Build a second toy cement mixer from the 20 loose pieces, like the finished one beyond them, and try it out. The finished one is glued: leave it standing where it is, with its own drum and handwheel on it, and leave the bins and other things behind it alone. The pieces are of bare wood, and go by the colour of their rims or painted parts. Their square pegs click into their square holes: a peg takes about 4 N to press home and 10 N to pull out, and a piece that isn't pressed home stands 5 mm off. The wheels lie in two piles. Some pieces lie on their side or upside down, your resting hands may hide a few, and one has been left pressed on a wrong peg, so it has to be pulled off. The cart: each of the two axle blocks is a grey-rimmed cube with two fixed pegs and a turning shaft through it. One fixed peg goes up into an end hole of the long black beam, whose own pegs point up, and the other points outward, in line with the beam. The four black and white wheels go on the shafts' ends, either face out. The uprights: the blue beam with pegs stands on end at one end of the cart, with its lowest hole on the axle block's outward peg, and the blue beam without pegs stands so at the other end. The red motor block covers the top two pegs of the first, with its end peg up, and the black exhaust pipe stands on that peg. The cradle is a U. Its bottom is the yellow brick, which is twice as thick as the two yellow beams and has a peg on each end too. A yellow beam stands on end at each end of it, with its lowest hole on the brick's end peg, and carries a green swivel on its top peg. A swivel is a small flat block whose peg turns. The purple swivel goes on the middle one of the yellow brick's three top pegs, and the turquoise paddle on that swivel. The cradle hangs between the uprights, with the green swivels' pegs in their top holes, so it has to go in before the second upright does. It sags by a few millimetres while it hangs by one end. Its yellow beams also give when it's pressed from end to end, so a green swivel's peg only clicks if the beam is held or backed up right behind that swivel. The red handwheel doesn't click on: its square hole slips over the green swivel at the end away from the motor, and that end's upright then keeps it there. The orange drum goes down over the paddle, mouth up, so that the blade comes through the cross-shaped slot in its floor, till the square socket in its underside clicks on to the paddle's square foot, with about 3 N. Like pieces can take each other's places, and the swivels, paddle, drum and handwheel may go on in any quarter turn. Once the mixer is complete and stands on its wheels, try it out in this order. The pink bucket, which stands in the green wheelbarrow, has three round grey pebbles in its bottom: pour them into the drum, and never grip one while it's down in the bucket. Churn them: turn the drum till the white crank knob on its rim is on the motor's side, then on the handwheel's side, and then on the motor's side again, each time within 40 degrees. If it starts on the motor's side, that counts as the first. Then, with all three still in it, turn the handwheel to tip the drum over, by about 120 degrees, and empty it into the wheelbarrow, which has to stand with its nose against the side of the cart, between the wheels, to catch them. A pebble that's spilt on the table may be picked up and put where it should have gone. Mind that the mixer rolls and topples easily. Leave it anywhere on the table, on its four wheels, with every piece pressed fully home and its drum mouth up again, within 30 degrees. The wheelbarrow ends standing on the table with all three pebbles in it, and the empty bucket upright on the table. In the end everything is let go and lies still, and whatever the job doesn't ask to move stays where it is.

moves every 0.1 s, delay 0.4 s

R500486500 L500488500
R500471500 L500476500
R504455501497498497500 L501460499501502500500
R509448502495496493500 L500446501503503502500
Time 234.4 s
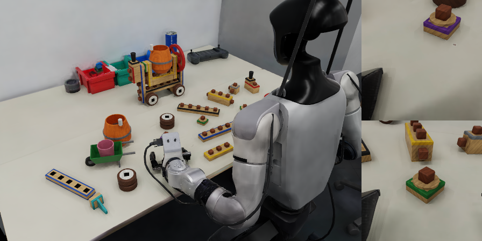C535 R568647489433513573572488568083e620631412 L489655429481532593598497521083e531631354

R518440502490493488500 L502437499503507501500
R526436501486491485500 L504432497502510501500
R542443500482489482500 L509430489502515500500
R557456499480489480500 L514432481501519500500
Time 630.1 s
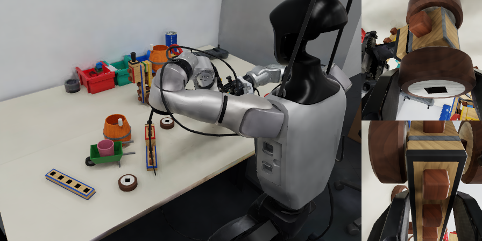C535 R526623456415529456471405493031e608608464 L525618450523582553407535486051e493577387

L499498500
L499498500
L499498500
L499498501
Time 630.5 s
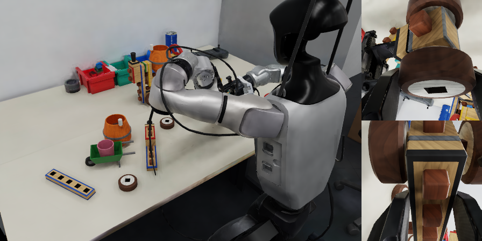C535 R526623456415530456470405493031e608608464 L525618451523582553407535486051e493577387

L499498501
L499498501
L499498501
L499498501
L499498501
L499498501
L499498501
L499498501
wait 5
R499497500 L501502499
R498495500500500501490 L502505499499500500490
R498493500500500502490 L503508498
R497492499500500503490 L504510497498501500490
R496490499500499504490 L505511496
R496487499500499505490 L505512495497502500490
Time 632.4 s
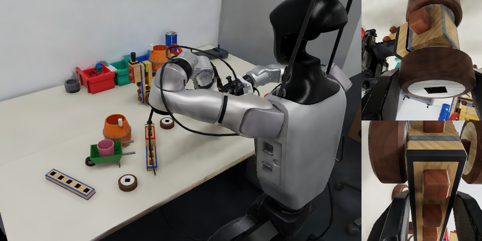C535 R526623456415530456470405492031e608608464 L524617451523581553408535486051e493577387

R496487498499499505490 L505511495496502500490
R496487498499499505490 L504510495496502500490
R496488498499499505490 L504509495497502500490
R496488499499500505490 L504507496497502499490
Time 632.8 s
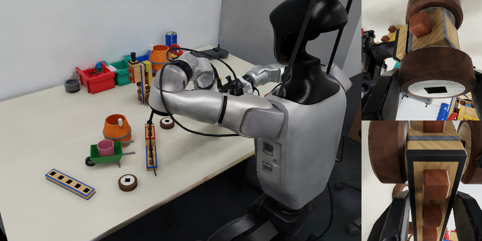C535 R526624456415531457469405492031e608608464 L524618451522581554408536485051e493578387

R496488499499500505490 L504507496497502500490
R496488498499500505490 L504508495497502500490
R496488498499499505490 L504508495497502500490
R497488498499499505490 L504508495497502500490
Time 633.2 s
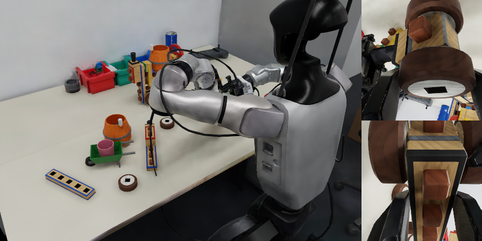C535 R526623456416531456470405491031e607608464 L525619451523582553408535485051e493578387

R498492498499499503490 L503505496498501500490
R499495498 L502503498
R500498498499500501490 L501501499500501500490
R502501499499500500490 L500499500500500500490
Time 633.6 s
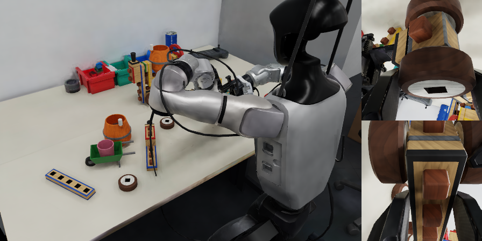C535 R525623456415531457470405492031e608608464 L525619451522581553408535485051e493578387

R501501499
hold
hold
hold
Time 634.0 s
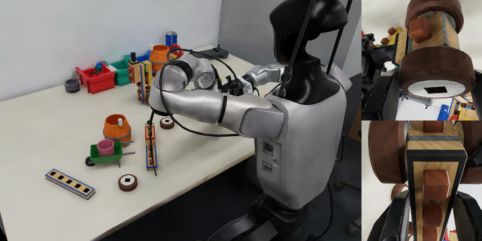C535 R525623456415530456470405492031e608608464 L525619451522582553408535485051e493578387

hold
L501500500500501500516
L501500500500501500516
L501501500500501500514
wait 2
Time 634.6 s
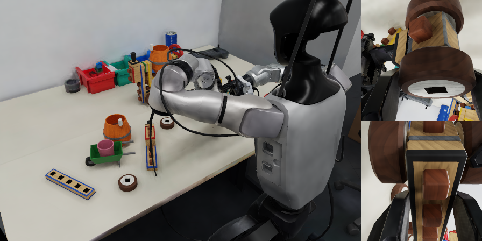C535 R525623456415530456470405492031e608608464 L525619451522582553408535485052e493578387

hold
hold
hold
hold
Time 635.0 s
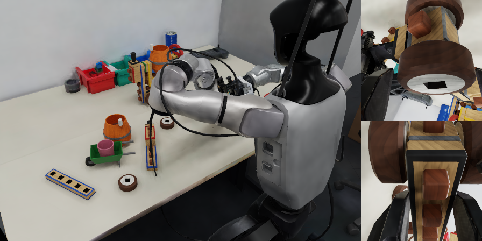C535 R526624456416530456470405492031e608608464 L525619451523581553408536485066e493578387

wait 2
L497492494
L495484489
R501499499499500499490 L490472483503501496500
R501498498499499499490 L489467480505504492500
R502492492495496493490 L485467481510509484500
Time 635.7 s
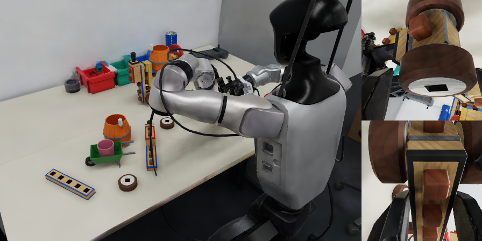C535 R526624456415530456470405492031e608608464 L525619451523582553407535486066e493577385

R503487485493493488490 L483470485514512478500
R505477477488491483490 L477485486516513475500
R507475473485490480490 L476495487517513475500
R509472469482488477490 L475514487518513476493
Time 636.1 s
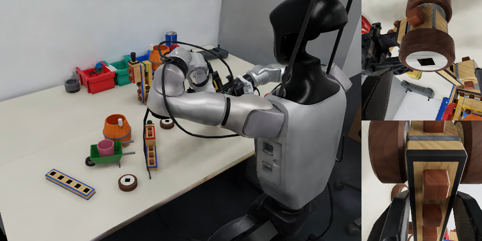C535 R526623456416530456469405494031e608607464 L521610445529577556410542489066e493576379

R509471469481488475490 L475527489519513477493
R510472470482488475490 L479533491517511482493
R510474472483489476490 L483532493515510485500
R508479476485490480490 L495521499509506492500
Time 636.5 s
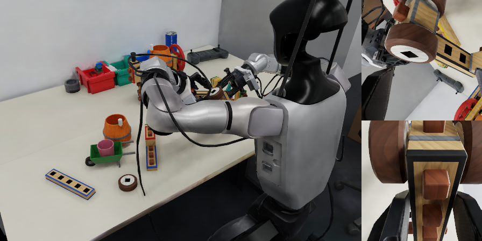C535 R527613448429540441449414502031e605600467 L512609439563549561432572513064e492582372

R507481479488491483490 L506514506505503497500
R504490488493494489490 L508504506e500509501
R503496495497497494490 L505502503e501507499
L501498501
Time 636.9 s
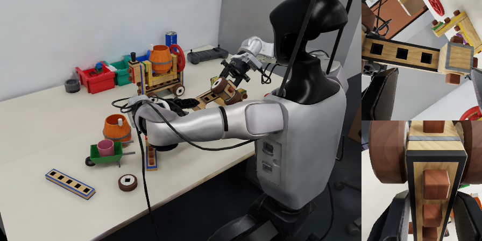C535 R529603440449543425428431510031e600593469 L507621437578523559451581533058e491591374

L500497501
hold
hold
hold
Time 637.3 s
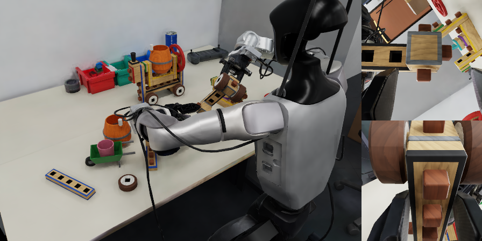C535 R530600437456542420422439511031e597591470 L509622439578522559452581534058e491595376

hold
hold
hold
hold
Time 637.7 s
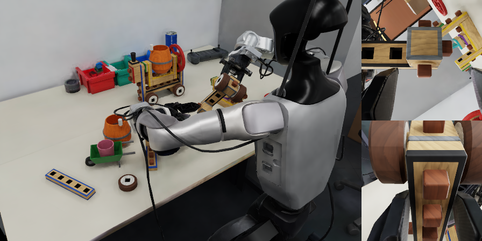C535 R530600437457542420421439510031e597591470 L508622439578522559451580534058e491595376

hold
L508501506501499499500
L517502513
L521501516
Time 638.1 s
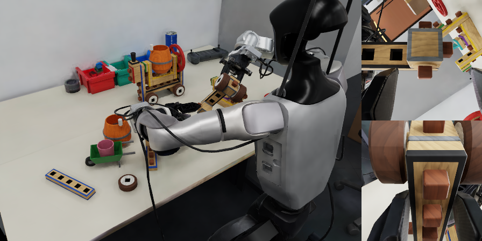C535 R530600437457543420421439510031e597591470 L509622439578522559451580535057e491595376

L520502515
L516502512
L515502511
L509501506
L505500503
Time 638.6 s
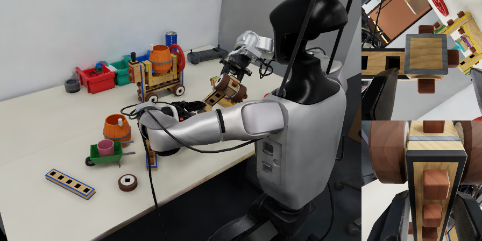C535 R530600437457543420421439510031e597591470 L514623443578522559451580534057e491596377

L502499501
hold
hold
hold
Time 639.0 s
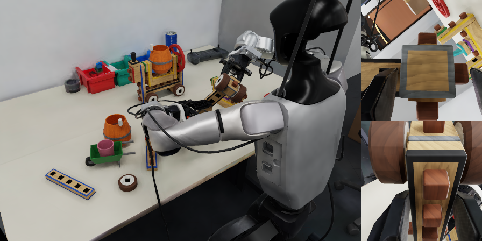C535 R530600437457543420421439510031e597591470 L518624446578522559451580535057e491598379

hold
L501499501501499499460
L501499501501500499460
L500500500500500499460
L500499500500500499460
